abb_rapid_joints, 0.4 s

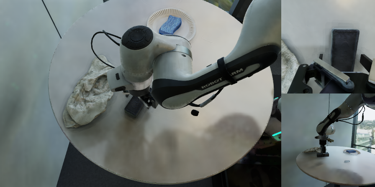R joints 14 13 -11 -116 2 129 -62, 589 38 15, 0 -1 -100, -90 44 0, 88. Camera 557 347 697, 4 -45 -89, -100 -8 0
MoveAbsJ [14.5,12.7,-11.0,-116.0,1.6,129.4,-61.6], vmax, fine, tool0;
g_MoveTo 87.8;

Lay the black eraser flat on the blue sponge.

MoveAbsJ [14.4,12.6,-11.0,-116.0,1.6,129.4,-61.6], vmax, fine, tool0;
g_MoveTo 47.8;
